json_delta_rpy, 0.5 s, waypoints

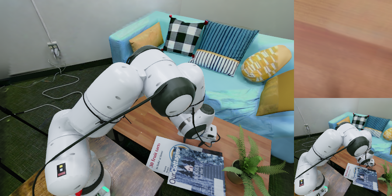R 485 -256 13, 2 -1 -100, 34 -94 1, 80. Camera -26 -309 887, 55 42 -73, 60 -80 -1

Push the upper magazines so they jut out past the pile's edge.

{"arm": {"position": {"x": -4.8, "y": 12.5, "z": 37.9}, "rotation": {"roll": 0.0, "pitch": 0.1, "yaw": 0.0}, "grip": 0.98}}
